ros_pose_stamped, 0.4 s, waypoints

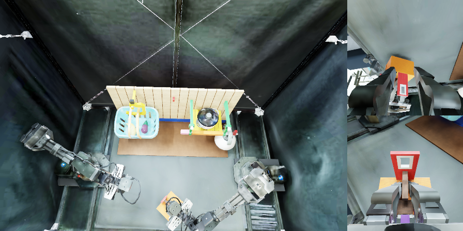R -176 13 131, 51 60 -61, 76 -65 0, 10. L -103 215 203, -11 -48 -87, 97 -25 1, 27. Camera -216 12 1228, 44 -1 -90, 2 -100 2
right_pose: {position: {x: -0.1759, y: 0.0127, z: 0.1307}, orientation: {x: -0.815, y: -0.379, z: -0.399, w: 0.184}}
right_gripper: {position: 0.0099}
left_pose: {position: {x: -0.1030, y: 0.2151, z: 0.2028}, orientation: {x: 0.765, y: 0.592, z: -0.198, w: 0.161}}
left_gripper: {position: 0.0272}

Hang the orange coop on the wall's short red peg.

right_pose: {position: {x: -0.0356, y: 0.0454, z: 0.2257}, orientation: {x: -0.858, y: -0.224, z: -0.447, w: 0.120}}
right_gripper: {position: 0.0000}
left_gripper: {position: 0.0274}
